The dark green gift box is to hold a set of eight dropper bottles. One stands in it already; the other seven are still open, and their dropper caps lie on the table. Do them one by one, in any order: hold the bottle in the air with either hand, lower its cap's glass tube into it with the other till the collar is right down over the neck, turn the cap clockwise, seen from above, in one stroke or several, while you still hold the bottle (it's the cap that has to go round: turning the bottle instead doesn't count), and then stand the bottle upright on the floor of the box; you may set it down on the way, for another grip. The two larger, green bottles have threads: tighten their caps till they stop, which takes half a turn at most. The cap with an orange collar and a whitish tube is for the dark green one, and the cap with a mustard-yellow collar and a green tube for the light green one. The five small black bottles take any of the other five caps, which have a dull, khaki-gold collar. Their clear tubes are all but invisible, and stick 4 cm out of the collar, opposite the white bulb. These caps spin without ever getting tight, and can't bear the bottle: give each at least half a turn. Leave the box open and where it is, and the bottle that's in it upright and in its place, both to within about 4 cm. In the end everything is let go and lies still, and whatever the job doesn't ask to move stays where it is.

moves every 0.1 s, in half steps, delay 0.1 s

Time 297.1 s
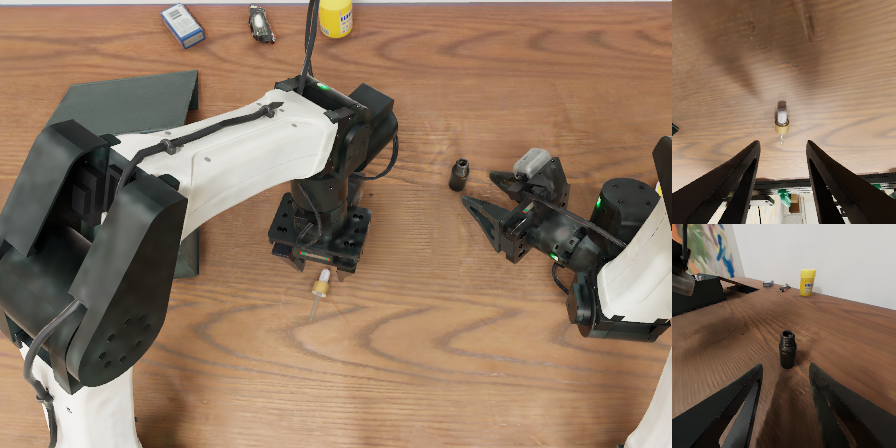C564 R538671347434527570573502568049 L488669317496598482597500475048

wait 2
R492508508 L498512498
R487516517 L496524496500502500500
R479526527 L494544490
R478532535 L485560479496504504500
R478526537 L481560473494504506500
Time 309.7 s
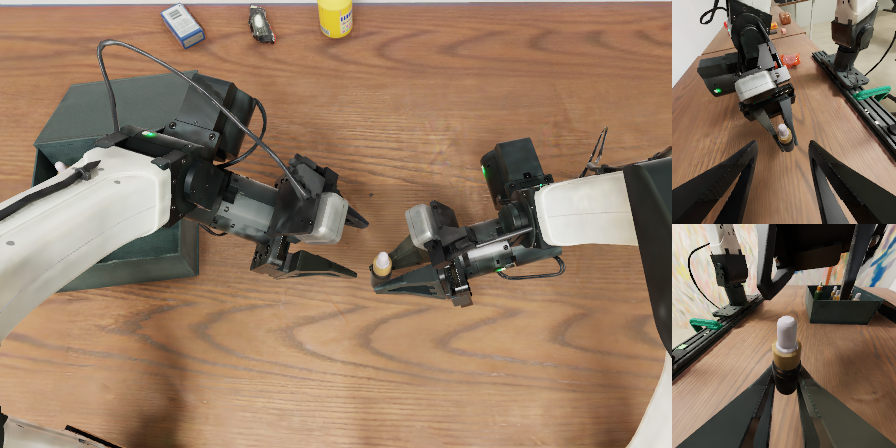C564 R503660310405526482482502598022 L500641309586551492484512402053

L491492484473392525500
L492494492473384519500
L488494507477378513500
L489490523480376509500
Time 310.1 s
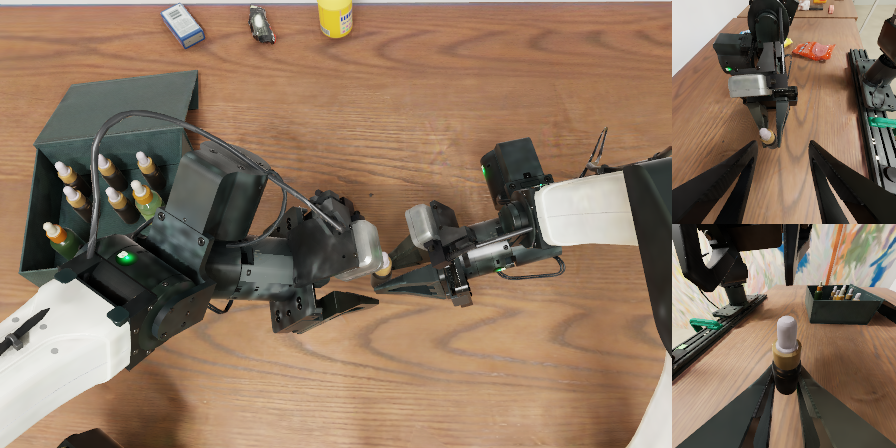C564 R503660310405526482482502598022 L503640302575562523526503404053

L490480535488376505500
L499480552496378498494
L509472570506378492494
L502492582510394492500
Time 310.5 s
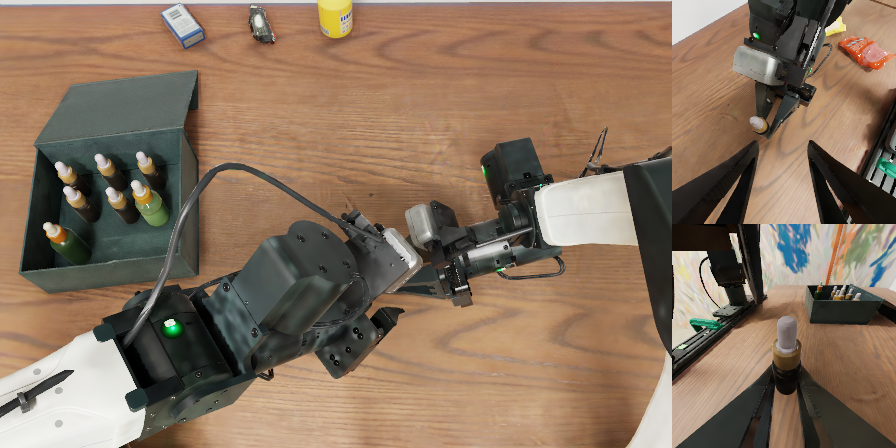C564 R503660310405526482482502598022 L507644302551571549569500428048

L490512585512412491500
L487504565514442491494
L494486540514466491494
L499478528512480489494
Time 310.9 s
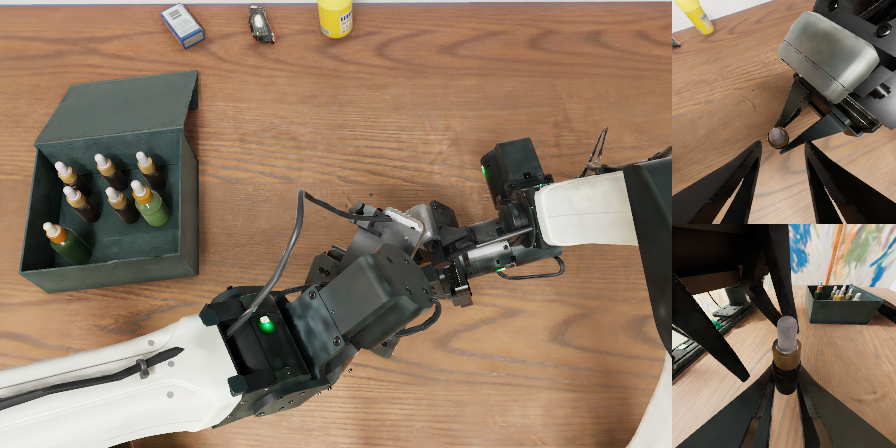C564 R503660310405526482482502598022 L506651309532571563588503453043

L501490524510488492500
L501494518508490494500
L495494514508492498500
L491492512506492500500
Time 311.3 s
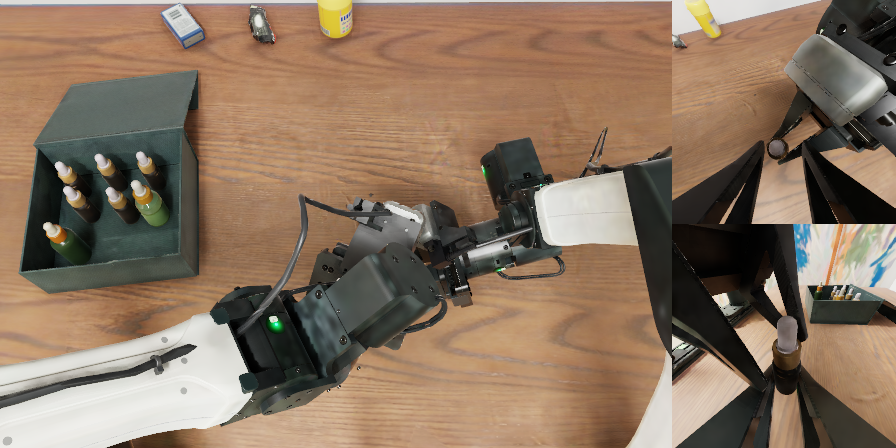C564 R503660310405526482482502598022 L507650311532568566590500457039

L490490510506494500500
L490490510506494500500
L490490510506494500500
L492490508506496500500
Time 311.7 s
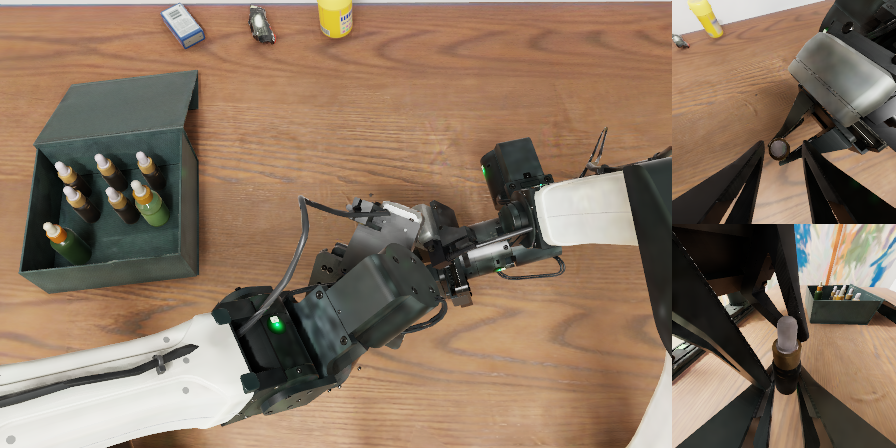C564 R503660310405526482482502598022 L507650312531568567590501457039

L494492506
L496492504
L498492504
L500492502
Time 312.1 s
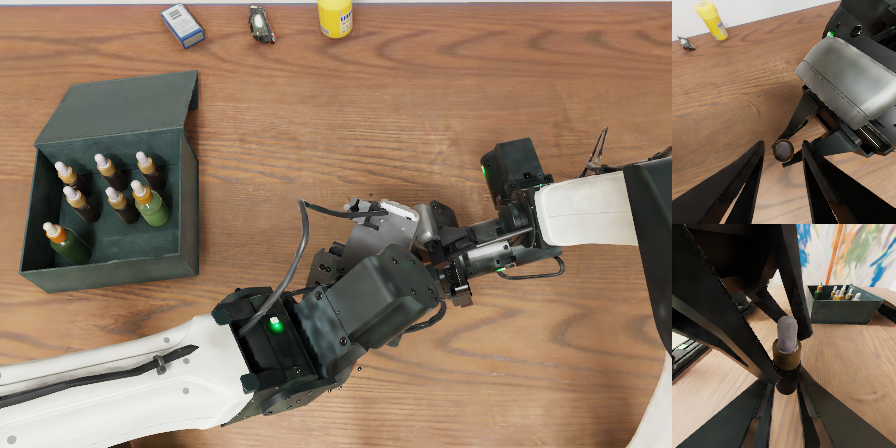C564 R503660310405526482482502598022 L506650312529567568591502459039

L502492500
L502494500
hold
hold
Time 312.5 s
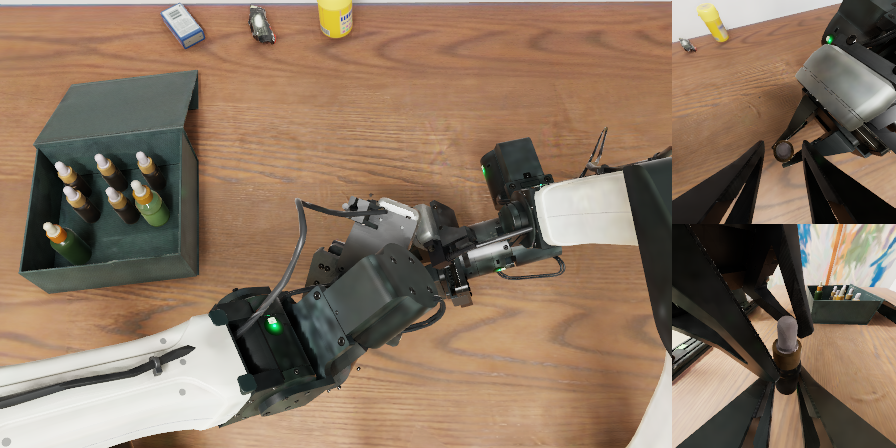C564 R503660310405526482482502598022 L506649312530566569591501459039

hold
hold
L500500500500500500470
L500500500500500500470
L500500500500500500487
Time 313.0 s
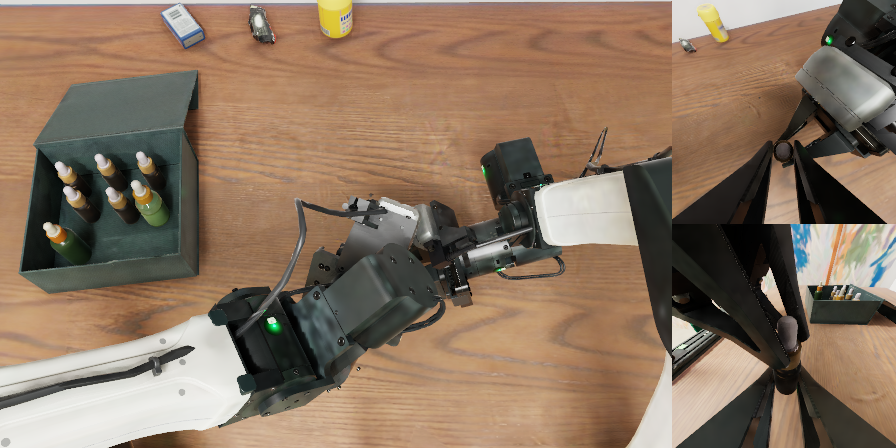C564 R503660310405526482482502598022 L506649312530566569591501459019

L500500500500500500491
L500500500500500500491
L500500500500500500491
L498506496500510498490
L494512494500522498490
L496514492500540500490
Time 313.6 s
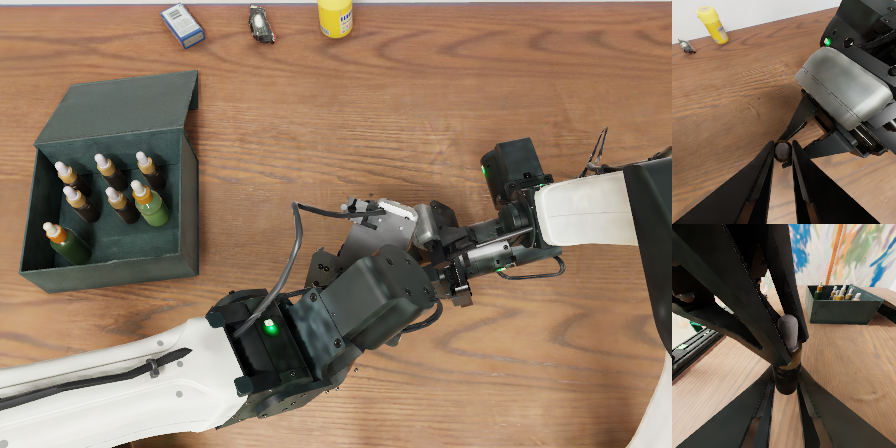C564 R503660310405526483482502598022 L506649312534564569590499456019

L498514492498556504490
L500512492498568508490
L502512492500574510490
L506512494503576512490
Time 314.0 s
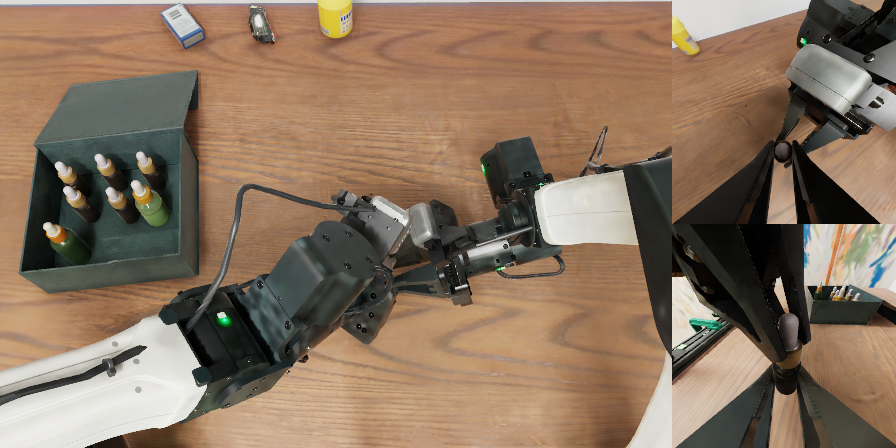C564 R503660311405526483482501598022 L506649312554564555573497432019

L508510496502578510490
L508508496502578508490
L508506496502578506490
L506506496504578504490
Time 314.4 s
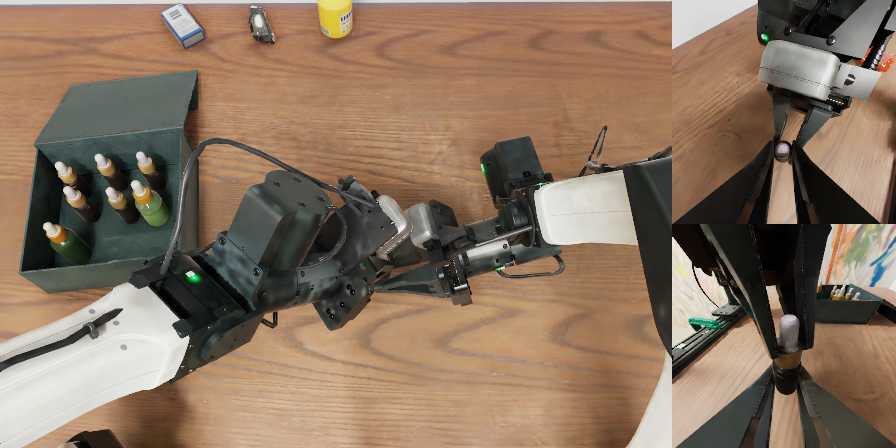C564 R503660311405526483482501598022 L507649312569565532544497410019

L506504496506580502490
L506504498506580500490
L504504498506580498490
L504504500508578496490
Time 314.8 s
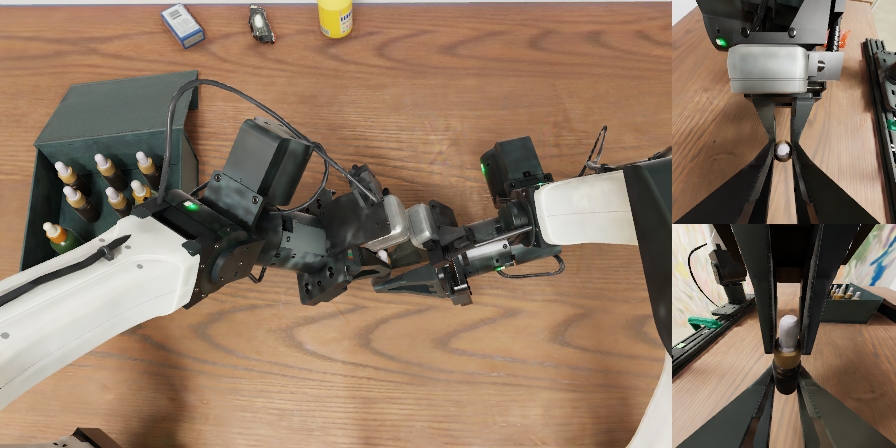C564 R503660311405527483482501598022 L507649311574567502507496400019

L504504500510578494490
L504504502512578493490
L502506504512578491490
L504506502512578489490
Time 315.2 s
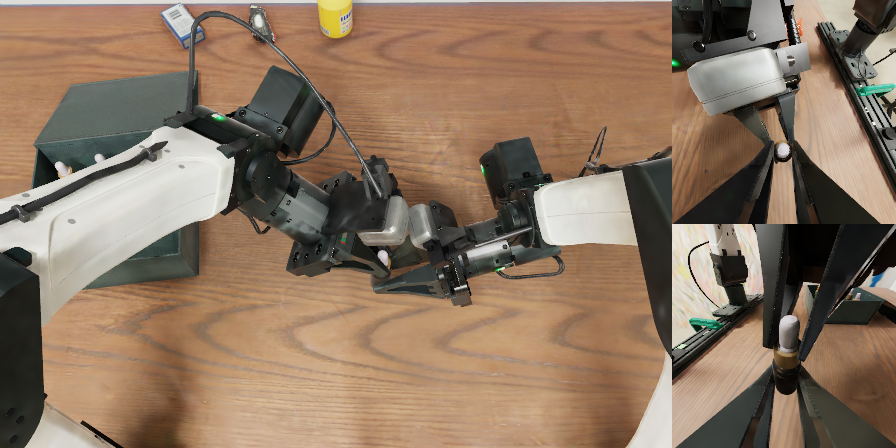C564 R503660310405525482482502598022 L507649310569567473469494405019

L506508500512578489490
L508506500512566489490
R502504502 L510504498512556489490
R502504502 L506502504510536490524
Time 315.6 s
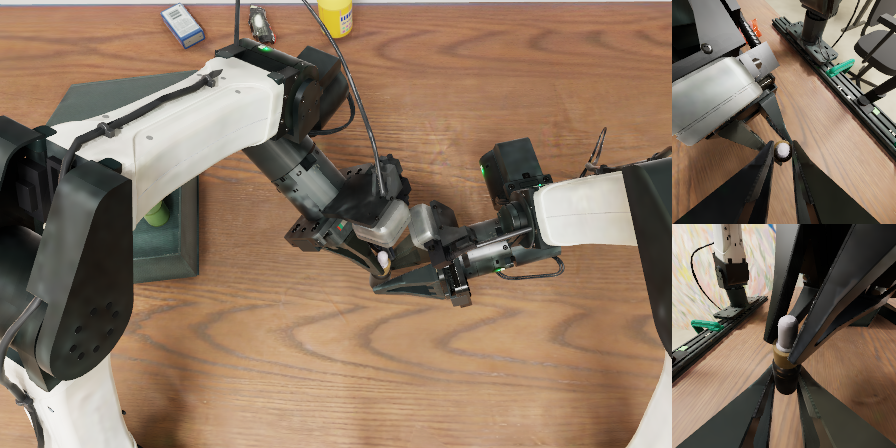C564 R503660310405524482482502598022 L506649309557566452439495421019

R502504502 L506500508508520492524
R500504502 L503498512504508494515
R500504502 L499496516
R502504502 L491476520498500496512
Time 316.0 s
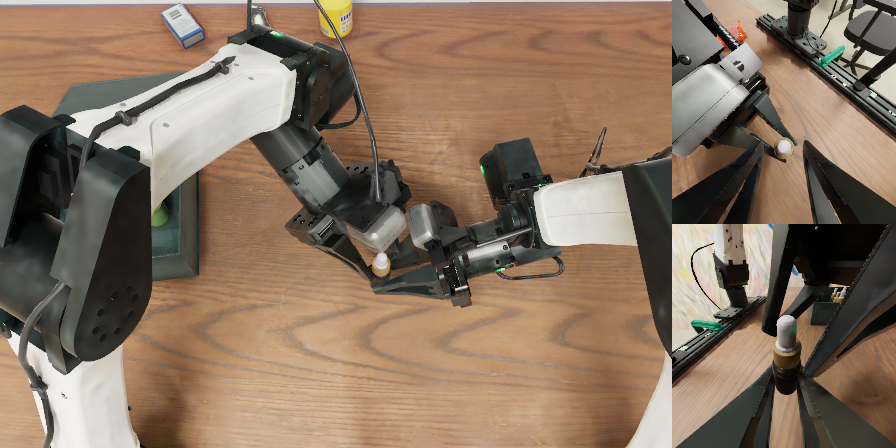C564 R503660310405524482482502598022 L506648310554568451432500427041

R502504502 L487458525500498494512
L479454527498490492506
L475454523494482492500
L480462509496458492500
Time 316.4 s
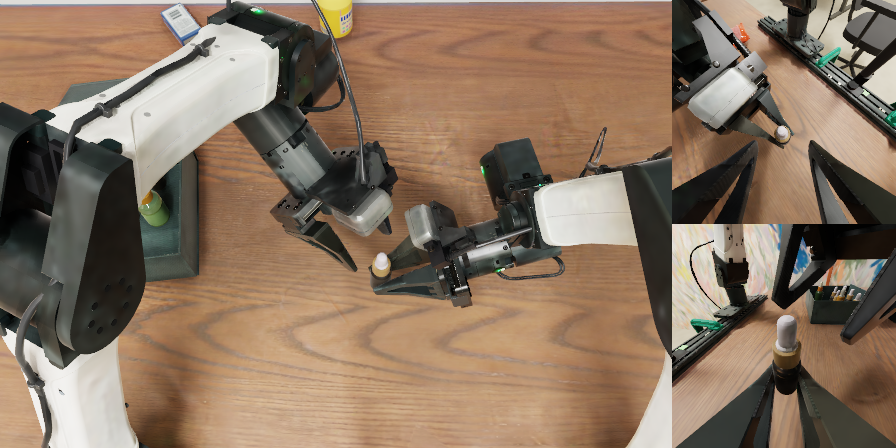C564 R503660310405525482482502598022 L501644313555568451435499424052

L492464498498436492500
L503466474490418492500
L508472458478408493500
L506482454466398494500
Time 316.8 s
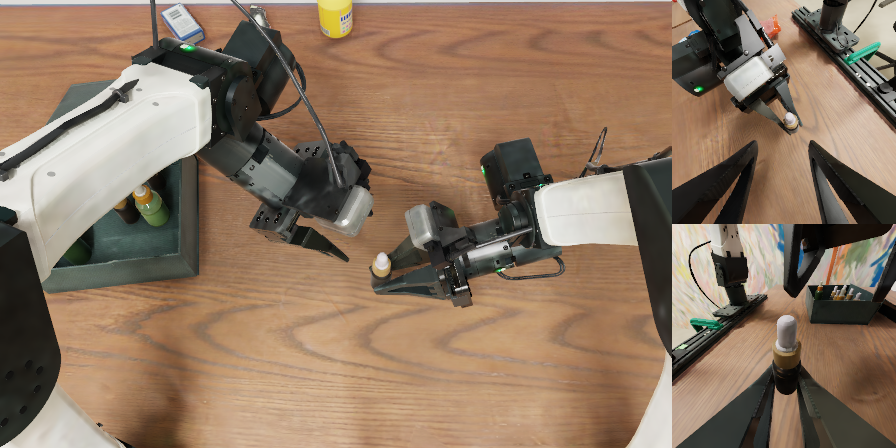C564 R503660310405526482482502598022 L499641314571569485464517408052

L504488454460390492500
L502498458458382492500
L498506464458376492500
L499516480460374494500
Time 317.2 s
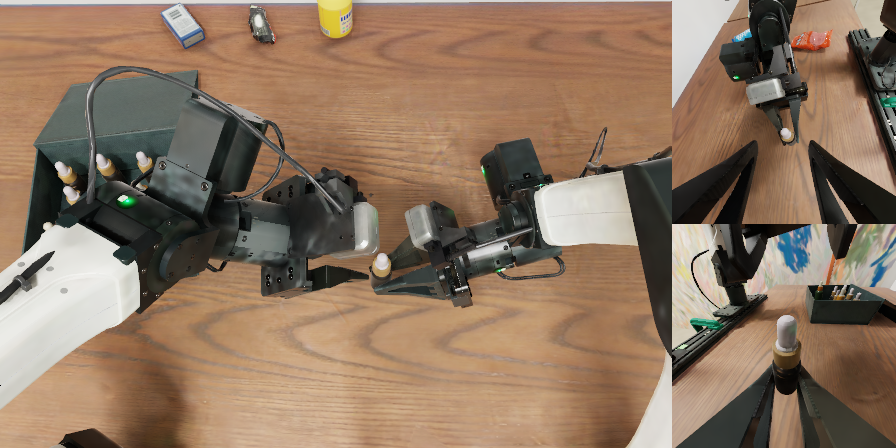C564 R503660310405526482482502598022 L502637307576562520514514402052

L500518498466372494500
L505516522474370493494
L510510538484366491494
L503530562492378494500
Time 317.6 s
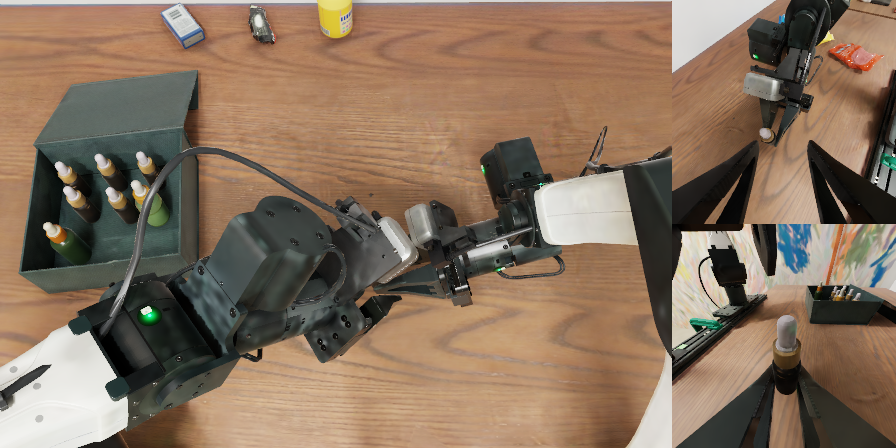C564 R503660310405526482482502598022 L506641302556567548563503422047

L498538578500392494500
L493528562504426494494
L498514536504456494494
L507502522506478490494
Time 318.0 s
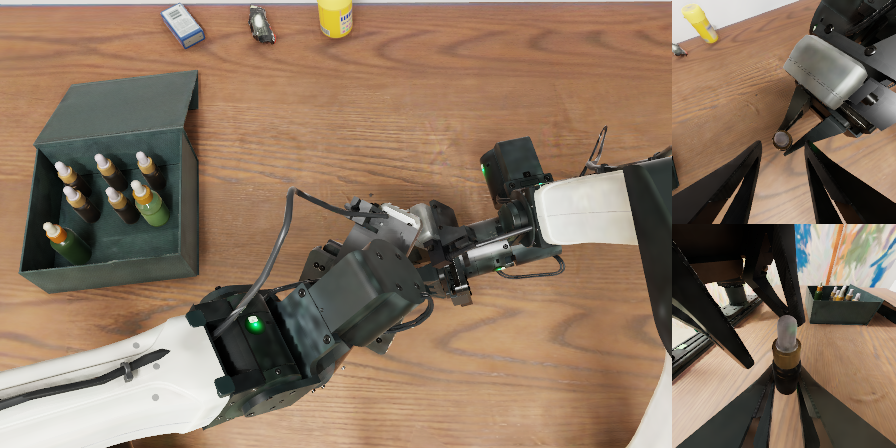C564 R503660310405526482482501598022 L505649311531569566589504454042

L511508517504488490500
L508514508500492496500
L498522502496494502500
L496520500496496504500
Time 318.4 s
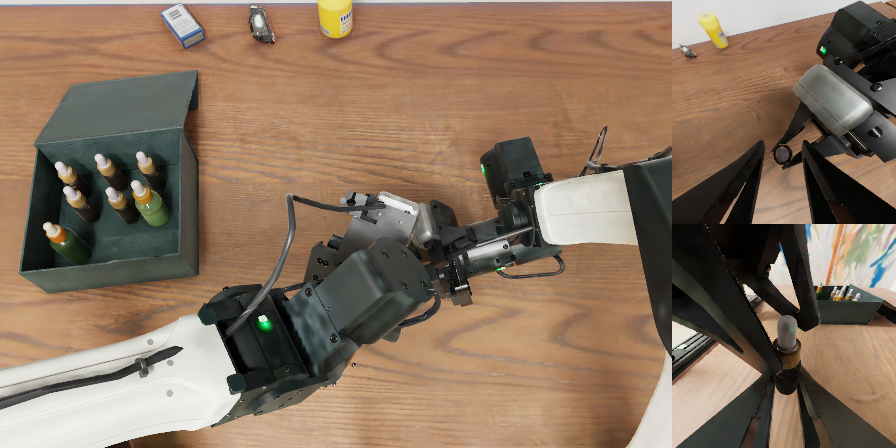C564 R503660310405526482482501598022 L506647313532565569591500458039

L498518498
L498518498
L498518498
L498514498
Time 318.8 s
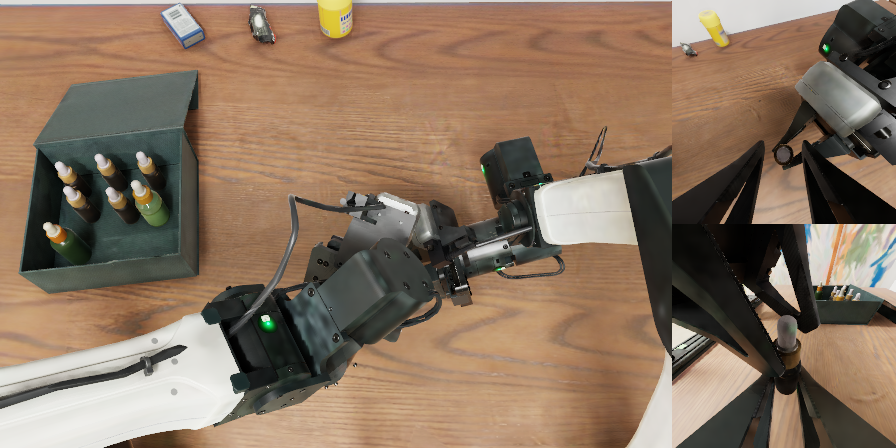C564 R503660310405526482482502598022 L506648313531565569591501459039

L498510498
L500506498
L500504498
hold
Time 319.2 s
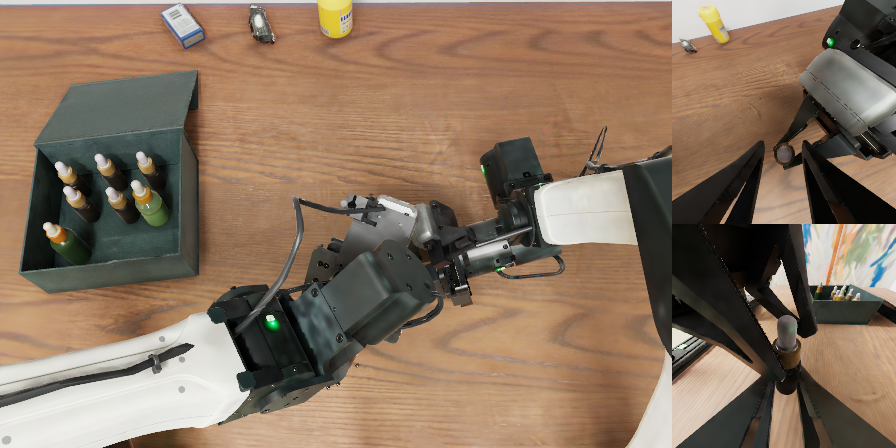C564 R503660310405526482482502598022 L506649313530566569591501459039

hold
hold
L500500500500500500470
L500500500500500500470
L500500500500500500487
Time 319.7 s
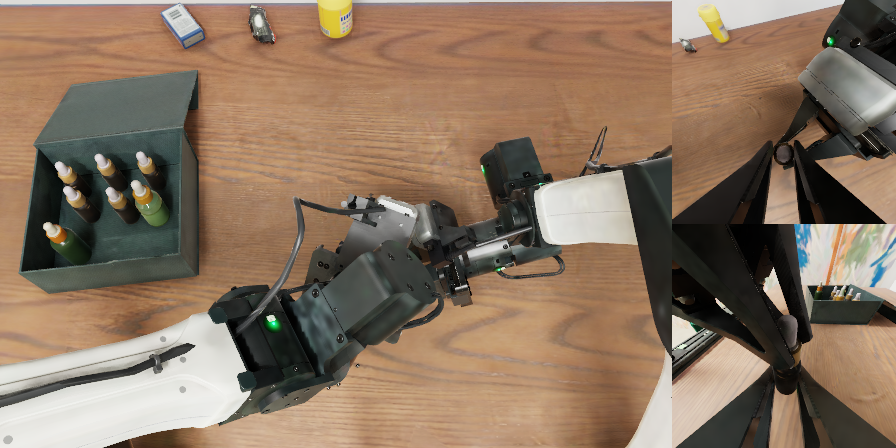C564 R503660310405526482482502598022 L506649313530566569591501459021

L498500500500500500491
L500500500500500500491
L500500500500500500491
L496506498500510500490
L492512494500520498490
L496510492500542500490
